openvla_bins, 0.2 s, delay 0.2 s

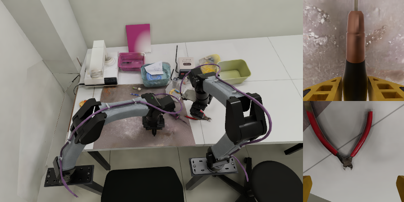R 257 33 928, 25 45 86, 50 -82 28, 93. L 13 134 922, 6 50 86, 100 -5 -4, 23. Camera 891, -2 -53 -85

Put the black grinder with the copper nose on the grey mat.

128 128 128 128 128 128 255 129 129 131 128 127 128 3
